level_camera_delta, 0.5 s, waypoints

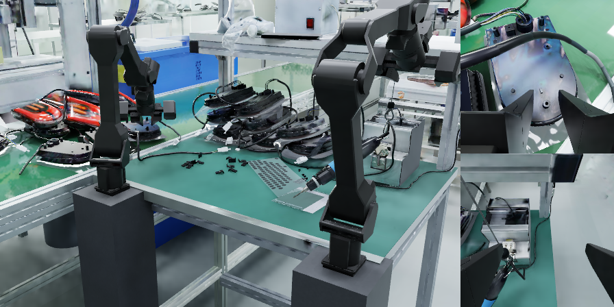R 414 198 1084, 46 62 63, 81 0 -59, 85. L -272 426 1560, -10 74 66, 99 1 14, 25. Camera 489, 0 32 95, 100 0 0

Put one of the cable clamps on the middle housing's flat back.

R500500500 L514442477497489497501
